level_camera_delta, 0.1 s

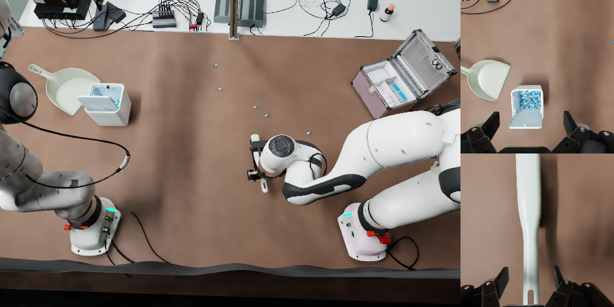R 145 1046 355, -1 100 8, 99 0 11, 67. L -469 661 815, -2 100 4, 100 2 -3, 90. Camera 1131, 1 91 40, 100 -1 0

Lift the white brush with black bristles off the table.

R499512502501500500490
